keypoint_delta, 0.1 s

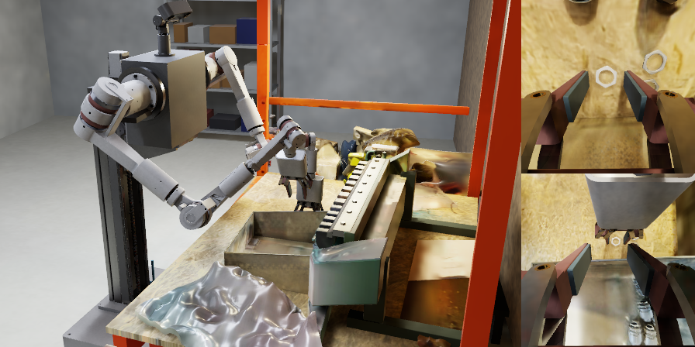R 119 697 1717, 16 87 47, 95 0 -31, 42. L 163 850 1774, -1 100 -1, 95 0 -31, 42. Camera 869, 0 34 94, 100 0 0

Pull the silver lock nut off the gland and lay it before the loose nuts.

R500500500496500501504500499 L500500500504500499496500501
